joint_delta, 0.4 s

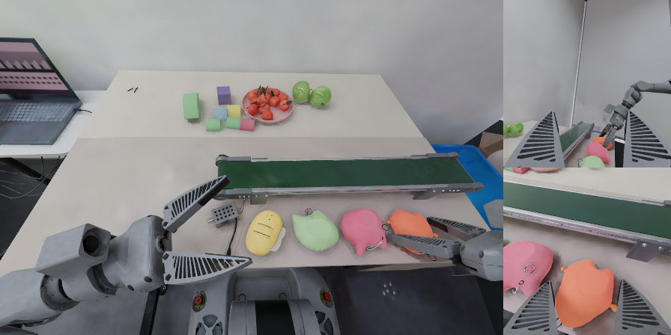R joints -106 -66 19 -123 71 -53 -9, 429 -342 26, 50 17 -85, 31 -95 -1, 115. L joints 42 64 86 -82 -90 -58 -66, 402 94 216, 28 -92 26, -96 -26 10, 118. Camera 309 76 488, 55 -4 -84, -2 -100 3

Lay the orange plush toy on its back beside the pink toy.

R457513576467518465499504 L500500500500500500500502
